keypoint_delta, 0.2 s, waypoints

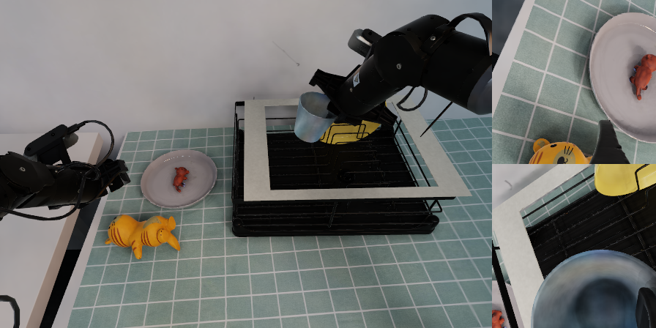R 148 343 425, -14 83 55, 84 39 -38, 9. L -273 432 349, 11 78 62, 90 -34 27, 42. Camera 577, -3 74 67, 100 4 0

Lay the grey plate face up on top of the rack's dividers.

R515487475489494503474494506 L492521529501508486524508483
